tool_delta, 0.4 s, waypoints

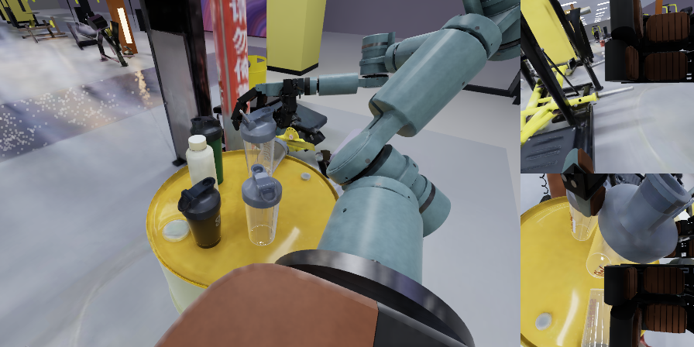R 9 289 567, -5 92 -40, 82 -19 -54, 85, tips -68 -60 116, -101 -164 116, -72 -167 115, -14 -82 62, 5 -92 52. L -495 711 -211, -88 46 11, 17 9 98, 147, tips -81 47 121, -118 210 87, -92 222 82, -12 82 61, 8 92 53. Base. Head -61 38. Camera 532, 0 61 80, 100 0 0

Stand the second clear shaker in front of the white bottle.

R510491534501497501452t499500500m500500500r500500499l500500500 L500500500r500500500 B500500500 E500500
